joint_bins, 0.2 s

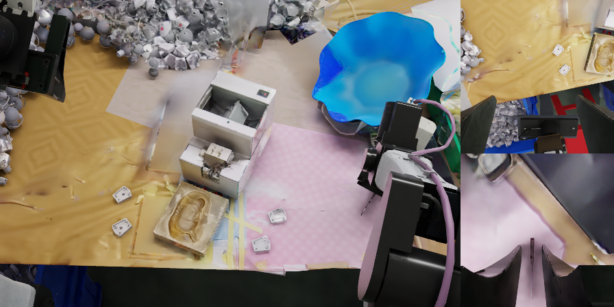R joints -3 109 64 -12 10 14, 424 -269 18, 52 -20 -83, -34 -94 1, 22. L joints 12 85 110 -87 5 10, 274 277 318, 49 0 -87, 1 -100 0, 87. Camera -63 -99 802, 52 14 -84, 26 -97 0

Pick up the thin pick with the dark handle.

128 129 130 127 128 128 0 128 128 128 128 128 128 255
